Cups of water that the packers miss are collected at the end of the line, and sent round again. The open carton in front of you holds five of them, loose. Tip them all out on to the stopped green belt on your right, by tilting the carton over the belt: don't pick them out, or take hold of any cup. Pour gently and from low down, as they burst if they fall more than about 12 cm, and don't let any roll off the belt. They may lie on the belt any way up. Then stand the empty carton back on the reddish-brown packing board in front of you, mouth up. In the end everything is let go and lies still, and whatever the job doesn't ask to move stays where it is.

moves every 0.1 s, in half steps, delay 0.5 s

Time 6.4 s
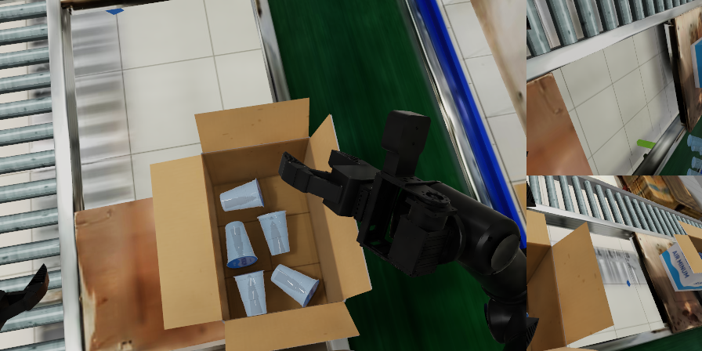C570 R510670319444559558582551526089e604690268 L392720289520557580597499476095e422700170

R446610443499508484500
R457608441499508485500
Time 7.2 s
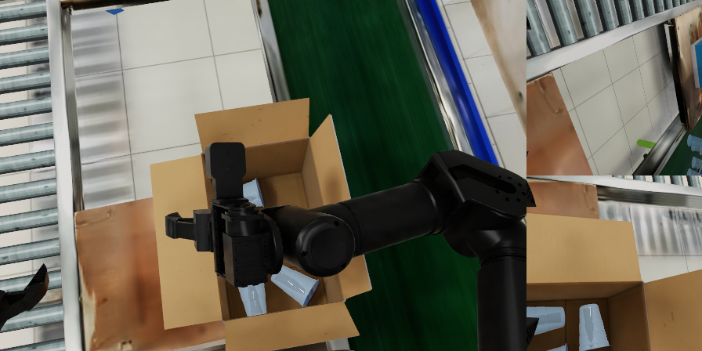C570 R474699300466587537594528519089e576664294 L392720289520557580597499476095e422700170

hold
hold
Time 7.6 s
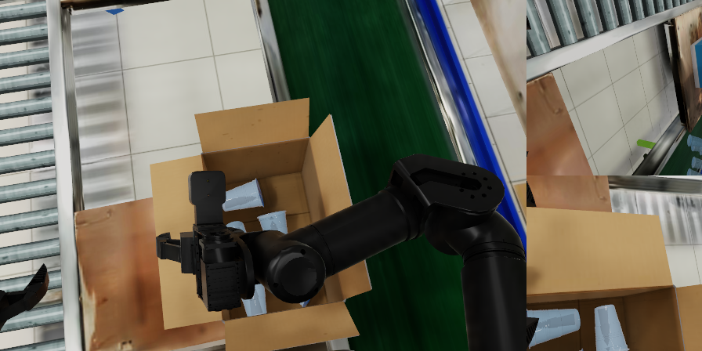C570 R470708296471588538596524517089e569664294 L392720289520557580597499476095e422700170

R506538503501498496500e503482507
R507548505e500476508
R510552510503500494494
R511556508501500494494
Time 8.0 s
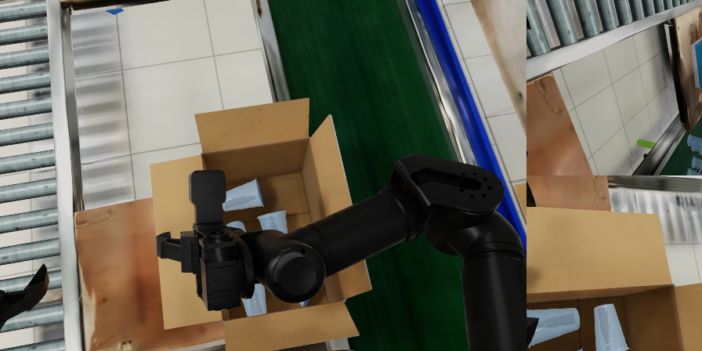C570 R471708296472588538596524516089e570664294 L392720289520557580597499476095e422700170

R509548506501498496489
R509538504501498496491e499484504
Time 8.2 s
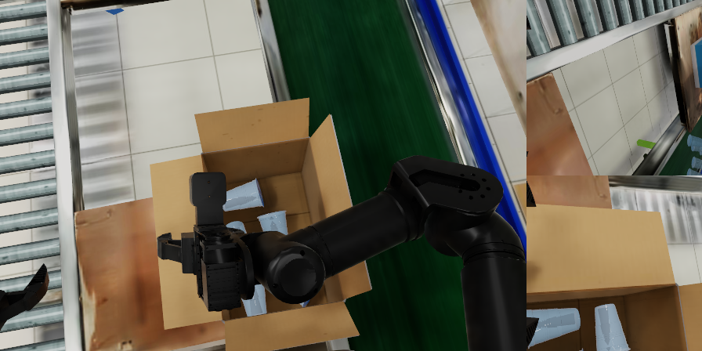C570 R471711296472588538596524517089e570664294 L392720289520557580597499476095e422700170

R513532505500500498479e503476507
R517526509500500498482
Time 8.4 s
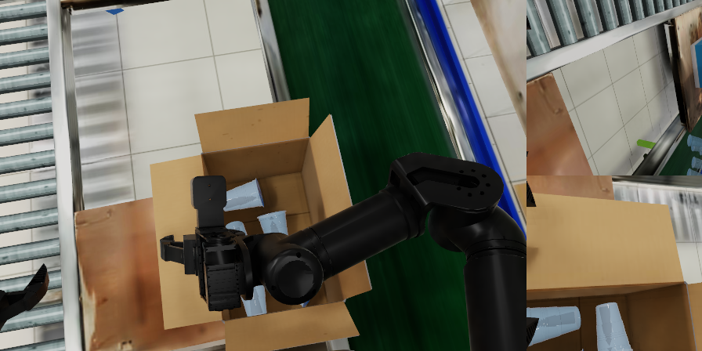C570 R471716296473588538596522517089e570662295 L392720289520557580597499476095e422700170

R517524507500500498460
R515520507500500498460
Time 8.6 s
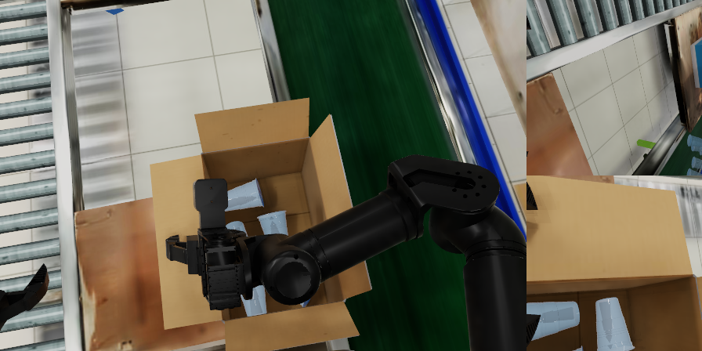C570 R472721297474589539596521518084e570663295 L392720289520557580597499476095e422700170

R510512502500500500460
R504504501500500500460e502488502
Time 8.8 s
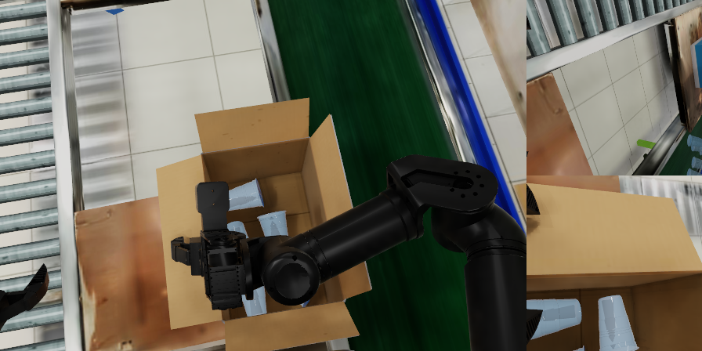C570 R473725297475589538596520518077e570662295 L392720289520557580597499476095e422700170

R500502500500500500472e497488504
R500500500500498500487
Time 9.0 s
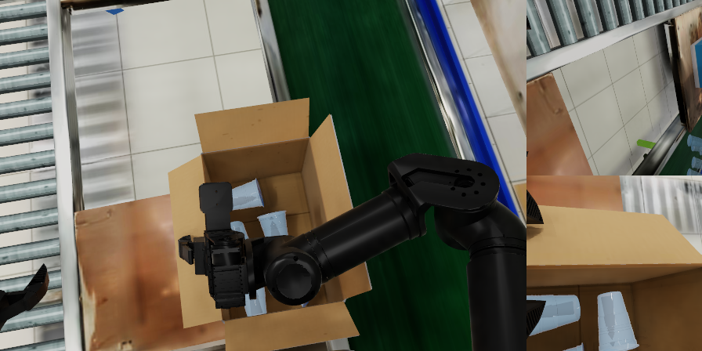C570 R474727298475589539596519518061e571661295 L392720289520557580597499476095e422700170

R500500500500500500488
R500500500500500500488
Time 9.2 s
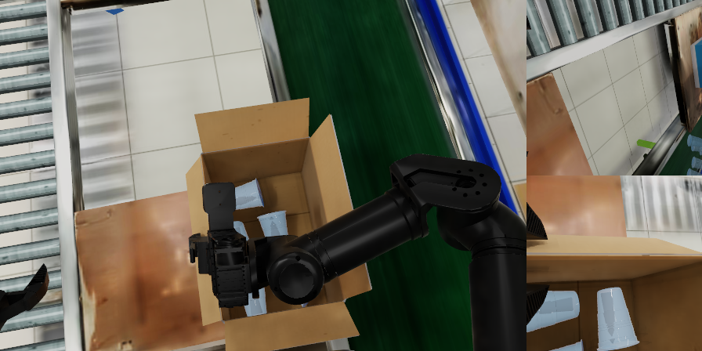C570 R476729299475589539597519518034e572661295 L392720289520557580597499476095e422700170

R500500500500500500488
hold
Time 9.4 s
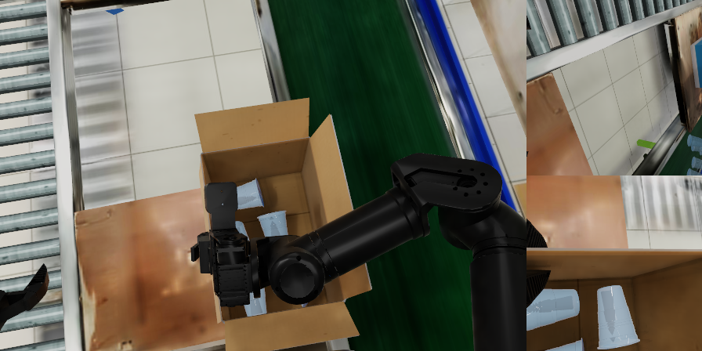C570 R476729299476589539597519518013e572661295 L392720289520557580597499476095e422700170

hold
hold
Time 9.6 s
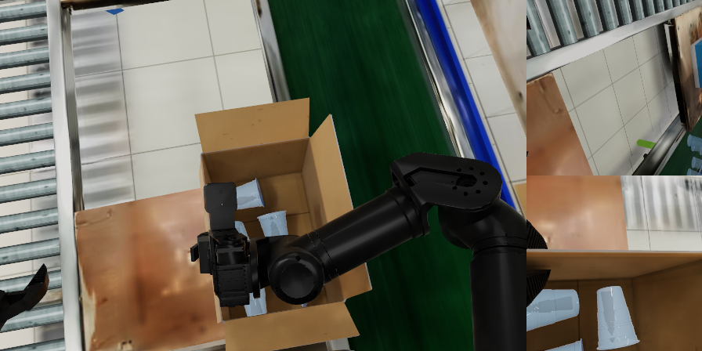C570 R476729299475589539597519518013e572660296 L392720289520557580597499476095e422700170

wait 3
R508488502499500506490
R516474503498500512490
R531454506496500520490
R543440508495500527490
R551428512495500527490
R554424515495500524490
R543422533498500520490
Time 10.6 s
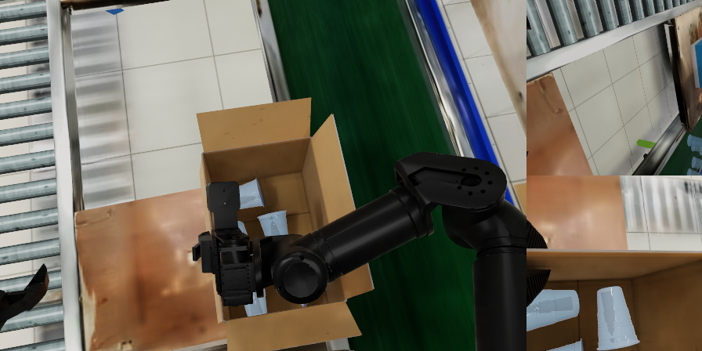C570 R477728299473588538596522518013e575660295 L392720289520557580597499476095e422700170

R529422552499500516490
R513426570501502515490
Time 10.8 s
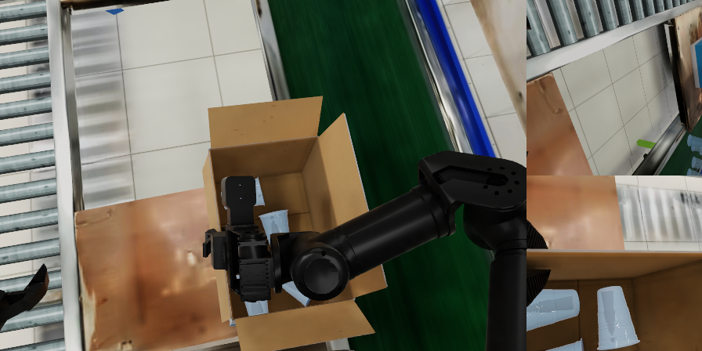C570 R480723300466587536594530518013e583659295 L392720289520557580597499476095e422700170

R501434578504502513490
R498448565504502511490
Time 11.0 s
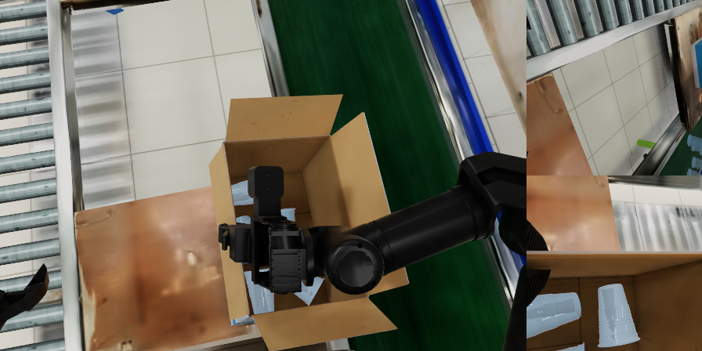C570 R486717301458584534591538517013e595656292 L392720289520557580597499476095e422700170

R498460551503502507490e507500497
R497474526e500506498
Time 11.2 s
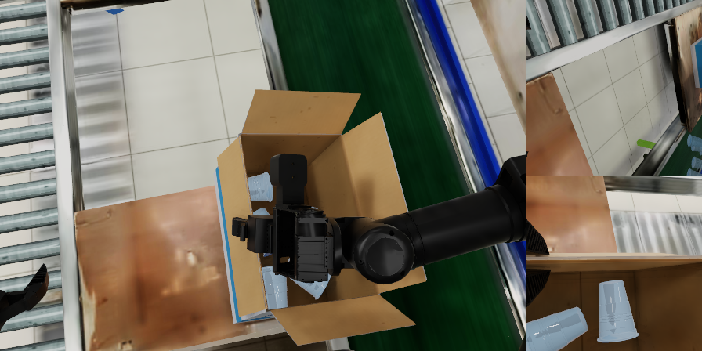C570 R491711303454583531589543516013e604653289 L392720289520557580597499476095e422700170

R493480513503502505490
R493484505
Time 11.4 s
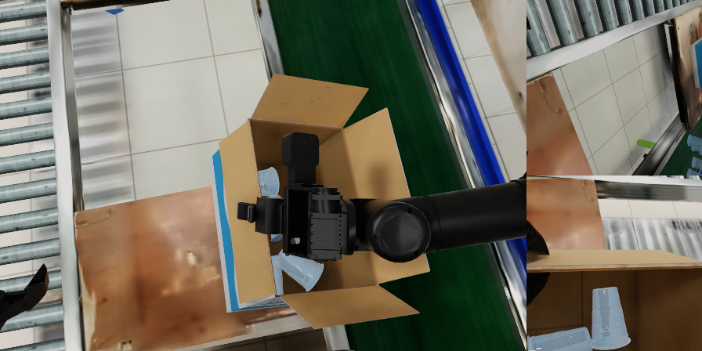C570 R493706309451582530587547515013e608650287 L392720289520557580597499476095e422700170

R493484505
R493482507
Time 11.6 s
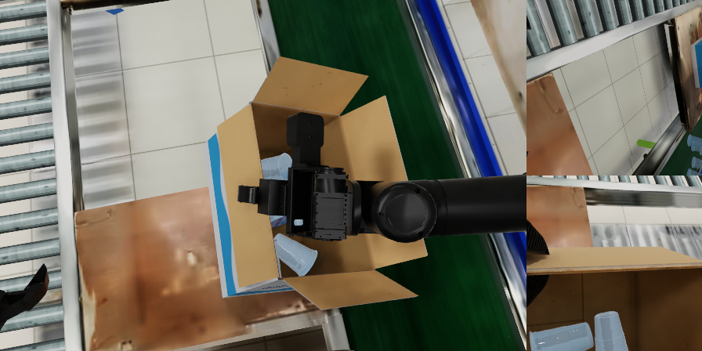C570 R493703314449581530586549514013e609648287 L392720289520557580597499476095e422700170

R493482507
R495486505
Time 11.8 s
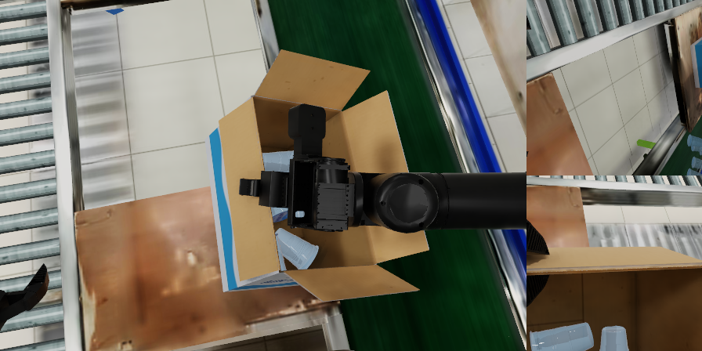C570 R493702316449581530586549514013e609649287 L392720289520557580597499476095e422700170

R495488505
R495488505
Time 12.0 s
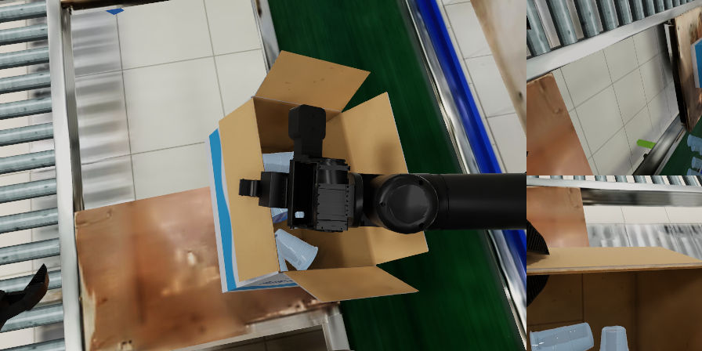C570 R493702316449581530586549513013e609649287 L392720289520557580597499476095e422700170

R495488503
R495488505
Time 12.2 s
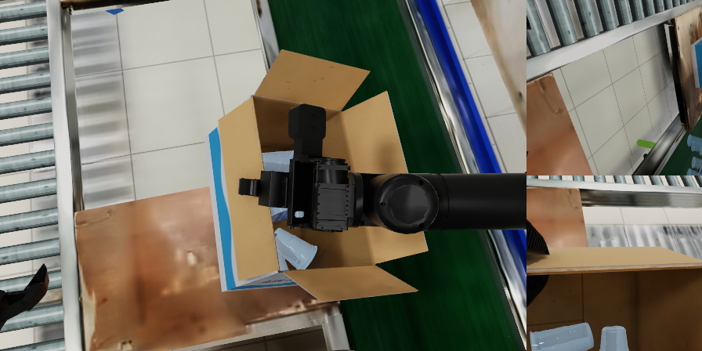C570 R493701316449580530586549513013e609649287 L392720289520557580597499476095e422700170

R495488505
R495488505
R497488506
R497488506
R497490504
R497492504
R497492504
R497492504
